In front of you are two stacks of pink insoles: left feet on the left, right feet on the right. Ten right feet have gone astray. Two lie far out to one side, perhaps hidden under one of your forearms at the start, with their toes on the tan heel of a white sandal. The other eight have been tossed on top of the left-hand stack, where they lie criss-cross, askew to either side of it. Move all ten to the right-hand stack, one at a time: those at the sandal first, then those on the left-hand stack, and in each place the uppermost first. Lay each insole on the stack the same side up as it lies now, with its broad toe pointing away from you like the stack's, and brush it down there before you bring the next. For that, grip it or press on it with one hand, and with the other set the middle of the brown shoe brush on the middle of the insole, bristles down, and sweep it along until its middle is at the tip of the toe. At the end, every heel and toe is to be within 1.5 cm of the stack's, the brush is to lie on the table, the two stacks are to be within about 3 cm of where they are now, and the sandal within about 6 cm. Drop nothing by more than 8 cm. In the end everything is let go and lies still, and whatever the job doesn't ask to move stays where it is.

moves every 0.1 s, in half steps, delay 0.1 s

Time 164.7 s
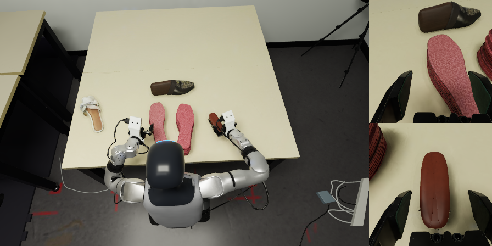C563 R542740374471559576593499537071e565695301 L451723367518542589598499480069e421727301

R489466487498500506500
R488498497498500506500
hold
hold
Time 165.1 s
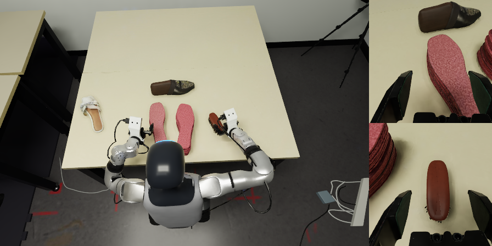C563 R541733372469558575593501538071e566687298 L451723367518542589598499480069e421727301

hold
hold
hold
hold
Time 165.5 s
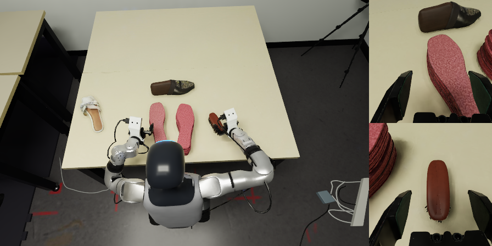C563 R541733372469559575593501538071e566687298 L451723367518542589598499480069e421727301

hold
hold
hold
hold
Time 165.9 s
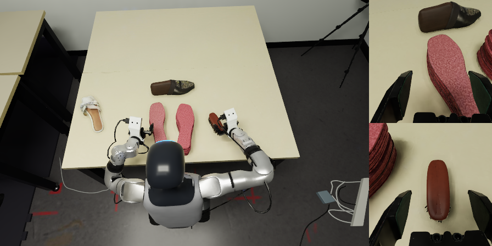C563 R541733372469559575593501538071e566687298 L451723367518542589598499480069e421727301

hold
hold
hold
hold
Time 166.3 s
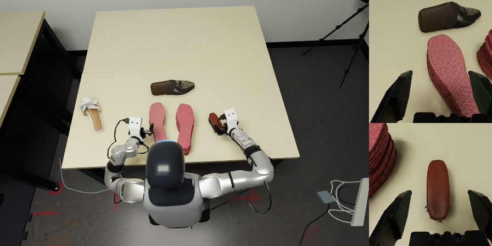C563 R541733372469559575593501538071e566687298 L451723367518542589598499480069e421727301

done
